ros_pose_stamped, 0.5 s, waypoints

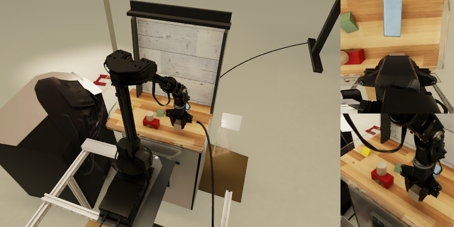R 221 -67 55, 2 -1 -100, -7 -100 1, 29. Camera -326 -215 666, 68 22 -70, 31 -95 0
pose: {position: {x: 0.2211, y: -0.0675, z: 0.0545}, orientation: {x: 0.999, y: -0.033, z: 0.011, w: 0.003}}
gripper: {position: 0.0290}

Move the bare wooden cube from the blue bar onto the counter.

pose: {position: {x: 0.2142, y: -0.0675, z: 0.0244}, orientation: {x: 0.999, y: -0.037, z: 0.001, w: -0.001}}
gripper: {position: 0.0000}
